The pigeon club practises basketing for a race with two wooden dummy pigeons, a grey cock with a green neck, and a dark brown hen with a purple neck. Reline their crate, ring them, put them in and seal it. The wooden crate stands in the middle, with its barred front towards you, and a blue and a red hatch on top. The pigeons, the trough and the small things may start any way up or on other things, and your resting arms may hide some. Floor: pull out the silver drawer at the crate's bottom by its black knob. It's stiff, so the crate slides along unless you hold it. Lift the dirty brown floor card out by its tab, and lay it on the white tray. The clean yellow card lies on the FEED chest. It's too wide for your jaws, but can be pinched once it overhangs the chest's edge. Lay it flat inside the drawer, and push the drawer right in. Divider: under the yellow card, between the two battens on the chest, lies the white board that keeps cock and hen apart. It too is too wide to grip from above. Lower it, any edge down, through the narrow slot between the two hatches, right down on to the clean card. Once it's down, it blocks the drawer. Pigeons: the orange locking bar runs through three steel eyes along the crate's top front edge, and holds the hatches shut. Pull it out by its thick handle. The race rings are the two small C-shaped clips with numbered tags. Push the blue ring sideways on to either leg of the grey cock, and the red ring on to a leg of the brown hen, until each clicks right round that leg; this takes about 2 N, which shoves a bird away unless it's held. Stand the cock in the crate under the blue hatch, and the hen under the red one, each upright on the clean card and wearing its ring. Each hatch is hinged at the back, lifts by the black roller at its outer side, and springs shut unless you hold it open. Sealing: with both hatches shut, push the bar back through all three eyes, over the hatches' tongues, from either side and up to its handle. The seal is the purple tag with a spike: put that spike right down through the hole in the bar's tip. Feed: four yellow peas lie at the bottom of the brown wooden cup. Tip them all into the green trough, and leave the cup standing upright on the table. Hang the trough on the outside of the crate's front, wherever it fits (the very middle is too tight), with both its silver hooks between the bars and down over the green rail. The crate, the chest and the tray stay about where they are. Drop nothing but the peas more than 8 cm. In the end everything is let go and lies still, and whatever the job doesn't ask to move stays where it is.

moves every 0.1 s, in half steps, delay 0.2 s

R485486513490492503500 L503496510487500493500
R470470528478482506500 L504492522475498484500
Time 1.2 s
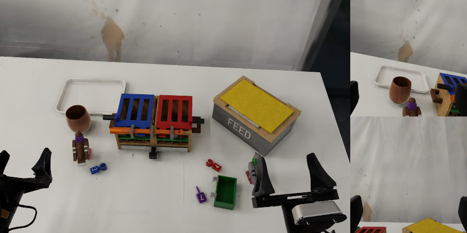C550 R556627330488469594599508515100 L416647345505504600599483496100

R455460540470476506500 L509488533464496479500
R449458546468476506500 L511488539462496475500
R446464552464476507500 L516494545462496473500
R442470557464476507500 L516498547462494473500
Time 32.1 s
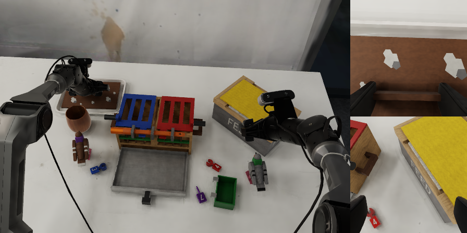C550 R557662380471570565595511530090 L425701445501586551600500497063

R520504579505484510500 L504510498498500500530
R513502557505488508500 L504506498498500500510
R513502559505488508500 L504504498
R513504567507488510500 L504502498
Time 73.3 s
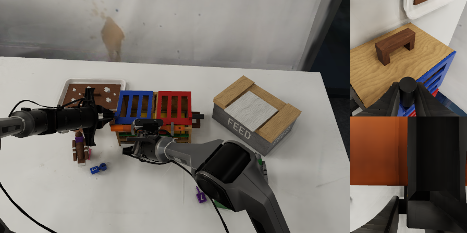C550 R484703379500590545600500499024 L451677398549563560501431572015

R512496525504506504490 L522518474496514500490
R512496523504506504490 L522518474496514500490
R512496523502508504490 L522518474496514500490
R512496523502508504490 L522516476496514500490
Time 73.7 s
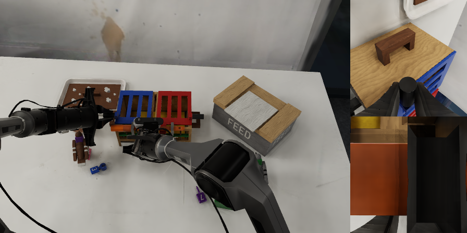C550 R484703380500590545600500499024 L451677398549563560501431572015

R514496523502506502490 L522516476496514500490
R514496523502506502490 L520514478496514500490
R512496523504506504490 L520516478496514500490
R512496523504506504490 L520516478496512500490
R514496523502508504490 L520514476496514500490
R512496523502508504490 L520516476496514500490
R512496523502506502490 L520516478496512500490
R514496523502506502490 L520516478496514500490
R514496523504506504490 L520516476496514500490
R509496515504506504490 L520514476496514500490
R509498507502508504490 L520514478496514500490
R508498501502508504490 L518514478496512500490
R506498496502508504490 L516514479496512500490
R506498496502508504490 L516514479496514500490
R505500492500506504490 L517514481496512500490
R503500486500506504490 L515514481496512500490
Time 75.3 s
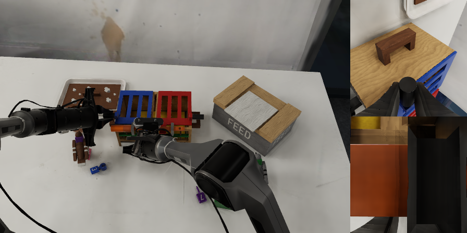C550 R484703380500589546600500499024 L451677397549563560502431572015

R503500484500506504490 L515514483496512500490
R498500480498506504490 L513512483496512500490
R496500476498506504490 L511512485496510500490
R496500474498506504490 L509512487496510500490
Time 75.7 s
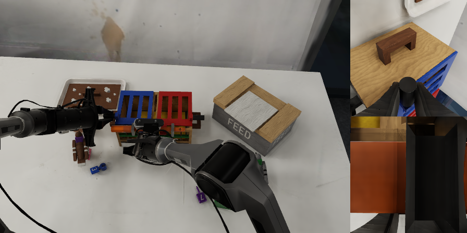C550 R485703380500588547600500498024 L452677397551563559502431572015

R494500476498504504490 L507512487498510502490
R494500480 L507512489498508502490
R493500483 L505512490498506502490
R493500483 L505512490498506502490
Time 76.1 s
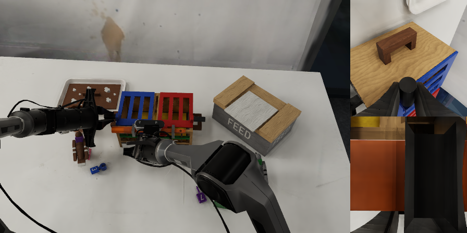C550 R485703379501588547600501497024 L452677396552563558503431573015

R493500483 L505512490498506502490
R495500484 L505512490498506502490
R495500484 L505512490498506502490
R495500486 L503512492498506502490
R495500488 L504512494498506502490
R495500490 L504510494
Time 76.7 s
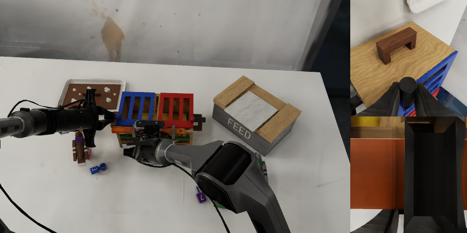C550 R485703378501588547600501497024 L452677396552563558503431573015

R495500490 L502510494
R495500490 L502510494
R495500490 L502510494
R495500490 L502510494
R495500488 L502510494
R495500490 L502510494
R496500494 L502510496
R496500494 L500508498
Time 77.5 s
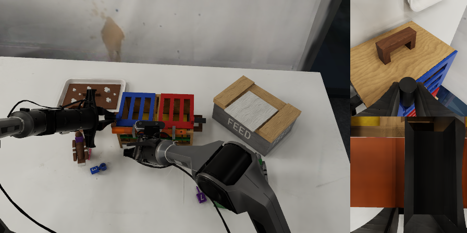C550 R485703377501589547600501496024 L453677396553563557504431573015

R496500494 L500508498
R496500496 L500508498
R496500496 L500508498
R496500496 L500508498
R496500496 L500508498
R496500496 L500508498
R496500496 L500508498
R498500496 L500508498
R498500496 L500508498
R498500498 L500506504
R500500500 L501504510500500500490
R500500500500500500490 L501502512
R500500498500500500532 L501502508500500500526
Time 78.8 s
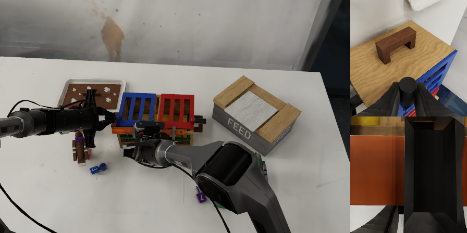C550 R485703377501589546600501496024 L453677396553563556504432573015

R498500498500500500532 L500502506500500500526
R500502500500498500525 L498500506500498500519
R500500500500496498506 L495486514502492496500
L495482516502490494500
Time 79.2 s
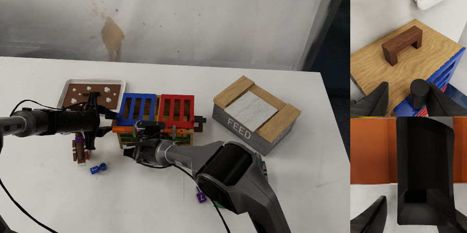C550 R485703377501589546600502494054 L454680395554565553509432573040

L495482516502490494500
L495482516502490494500
L495482516502490494500
L495482516502490494500
L495484514502490496500
L497486514502492496500
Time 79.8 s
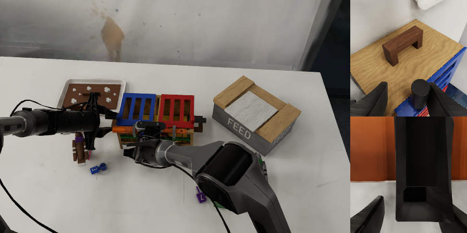C550 R485703377501589546600501495055 L454680395554565553509432573040

L497486512502492496500
L495486512502494498500
L495486512502494498500
L495486512504494498500
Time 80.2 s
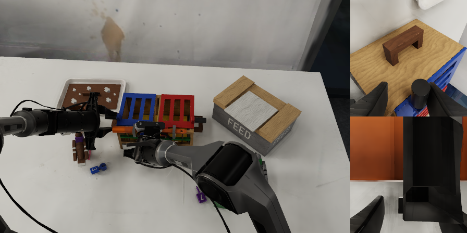C550 R485703377501589546600501496055 L454680395554565553508433574040

L495486514504494498500
L495486512504494498500
L495486512504494498500
L495486512504494498500
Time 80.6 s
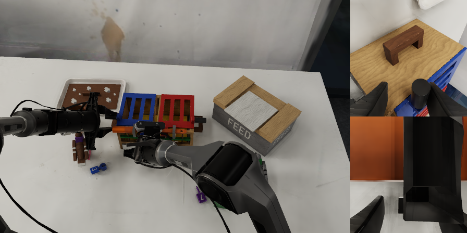C550 R485703377501589546600501496055 L454680395554565553508433574040

L495486512504494498500
R499476486 L478468498504494498500
R498454474 L462452481502494498500
R511436463 L462446473504502506500
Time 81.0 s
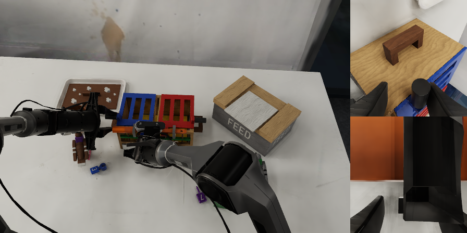C550 R485702377501589546600501496055 L454680395554565553508433574040

R529434458502500498500 L462448473509508513500
R530458470 L471458488509506513500
R544466474502500498500 L482466499511508513500
R558464475504498498500 L489472507513510515500
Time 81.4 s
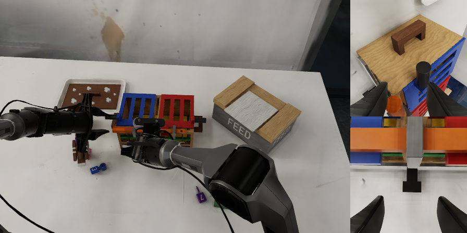C550 R486690371498588548600503498055 L450675388555568549517433573040

R566460475504498498500 L493470513515512517500
R569454479506498498500 L495466516518514519500
R569452481508496497500 L497464516518516521500
R567454481508496497500 L499464516518516519500
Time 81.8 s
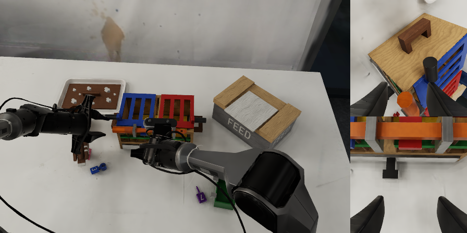C550 R496684366499587549600503498055 L449676386552572545531434569040

R567454481508496497500 L499464514518516519500
R569452481508496497500 L499466514518516519500
R569454481508496497500 L501464516518516519500
R571454478508496495500 L501464516518516519500
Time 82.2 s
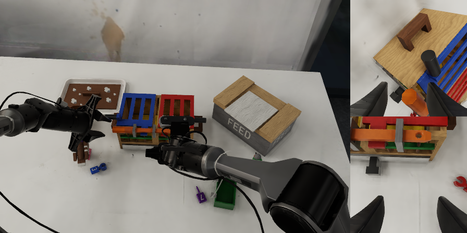C550 R506675362497585553600503501055 L451676385550577541548437561040

R572454476506496496500 L501464516520516519500
R570458476506498496500 L501466516519514517500
R570458474504498496500 L501464518519516517500
R570458474504498496500 L501462518520516519500
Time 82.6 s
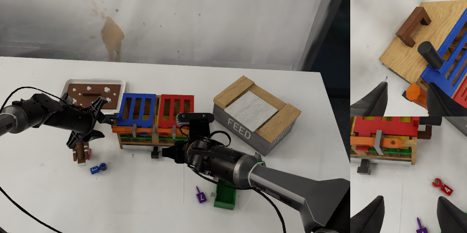C550 R516665358495582558600503504055 L452676384546581537563441551040

R568458475504498496500 L501462518520514519500
R570458472504498496500 L501464518519514517500
R570456472504498496500 L501464518519516517500
R568458473504498498500 L503462518519516517500
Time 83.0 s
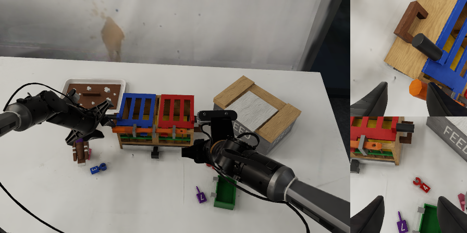C550 R527656354494579561600502506055 L453676383541585534576448539040

R566458473504498498500 L503462518519516517500
R566458473504498498500 L505462518519516517500
R564458473502496496500 L506462520519514515500
R541474483 L507462517522518518500
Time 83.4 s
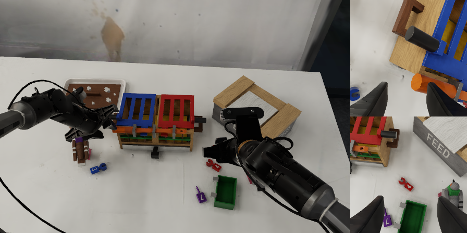C550 R538648350494577564600502508055 L453676382535588532586456526040

R517486493 L507464517522522520500
R504494500 L507464517522526524500
R502496502 L509462517524528524500
R502494502 L509464515522528524500
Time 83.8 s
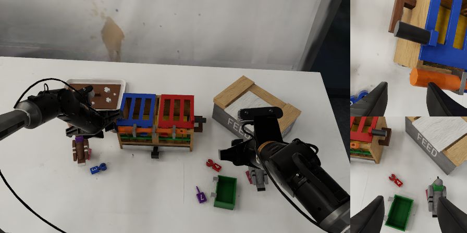C550 R543645347494577563600500510055 L455676381527591532594468509040

R502494502 L511466515522528524500
R502496504 L511466515522528524500
R502496504 L513466515522528524500
R502496504 L513468515522528522500
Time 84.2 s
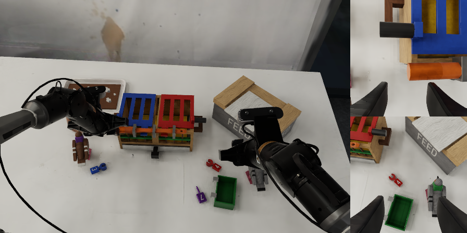C550 R543645347494577563600500510055 L456675379518593533598486487040

R500496504 L513468515522528522500
R500496504 L515470515520528523500
R500496504 L515470515520528523500
R500494504 L517472515520530523500
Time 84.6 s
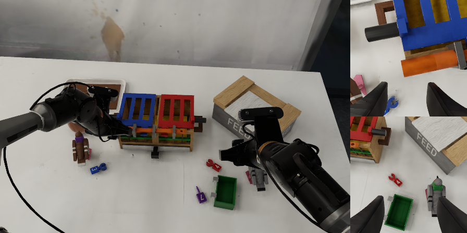C550 R543645347494577563600500510055 L457675378508593536595504468040

R500494504 L517474513520530523500
R500496504 L517474513520532523500
L517476511518532523500
L517478509518532525500
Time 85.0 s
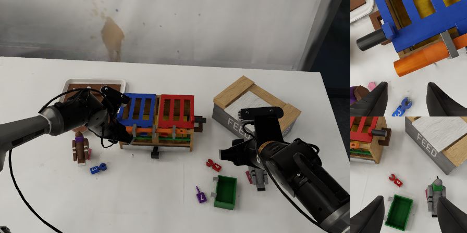C550 R543645347494577564600500510055 L458674377500591542584522451040

L517480507518530525500
L516482505516530525500
L516482505516530523500
L516482505516532523500
